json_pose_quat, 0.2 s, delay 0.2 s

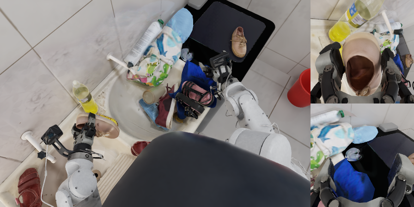R 275 -603 162, 83 -55 -9, -53 -83 19, 102. L 503 -71 183, 64 -69 -33, -35 -65 68, 66. Camera 152 -14 892, 24 -34 -91, -81 -58 0
{"right": {"position": [0.275, -0.603, 0.162], "rotation": [0.257, 0.723, -0.143, 0.625], "gripper": 0.102}, "left": {"position": [0.503, -0.071, 0.183], "rotation": [0.421, 0.814, -0.009, 0.401], "gripper": 0.066}}

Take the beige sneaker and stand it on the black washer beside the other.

{"right": {"position": [0.293, -0.552, 0.164], "rotation": [0.249, 0.718, -0.082, 0.645], "gripper": 0.103}, "left": {"position": [0.511, -0.084, 0.233], "rotation": [0.476, 0.782, 0.073, 0.396], "gripper": 0.025}}
